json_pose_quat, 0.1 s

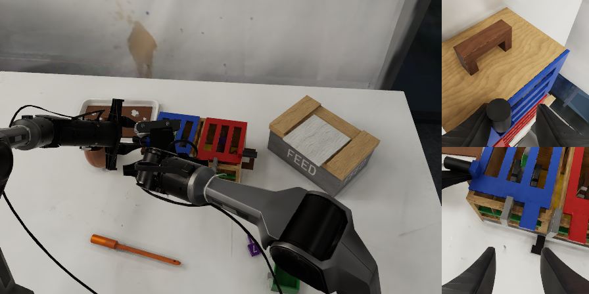R 324 80 166, 61 10 -79, 17 -99 0, 36. L 439 174 126, 48 -68 -56, 71 -7 70, 36. Camera -152 -69 821, 63 5 -77, 8 -100 0
{"right": {"position": [0.324, 0.080, 0.166], "rotation": [0.028, -0.942, -0.078, -0.325], "gripper": 0.036}, "left": {"position": [0.439, 0.174, 0.126], "rotation": [0.470, 0.731, 0.494, 0.012], "gripper": 0.036}}

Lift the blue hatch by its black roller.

{"right": {"position": [0.310, 0.057, 0.158], "rotation": [0.024, -0.944, -0.137, -0.298], "gripper": 0.079}, "left": {"position": [0.436, 0.182, 0.111], "rotation": [0.462, 0.733, 0.500, 0.005], "gripper": 0.035}}
